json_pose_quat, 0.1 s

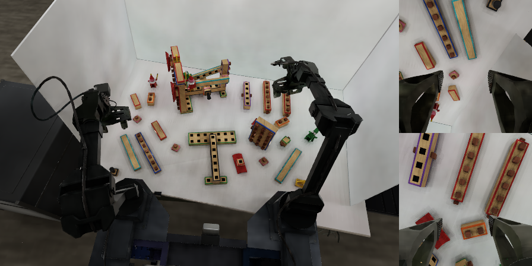R 508 -295 164, 22 7 -97, 29 -96 0, 62. L 225 362 256, 15 5 -99, -30 95 1, 55. Camera -197 31 996, 50 3 -87, 7 -100 1
{"right": {"position": [0.508, -0.295, 0.164], "rotation": [0.019, -0.983, -0.144, -0.114], "gripper": 0.062}, "left": {"position": [0.225, 0.362, 0.256], "rotation": [0.080, -0.150, 0.985, 0.015], "gripper": 0.055}}

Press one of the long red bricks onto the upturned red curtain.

{"right": {"position": [0.539, -0.323, 0.151], "rotation": [0.008, -0.989, -0.078, -0.128]}, "left": {"position": [0.224, 0.363, 0.252], "rotation": [0.072, -0.151, 0.986, 0.014]}}
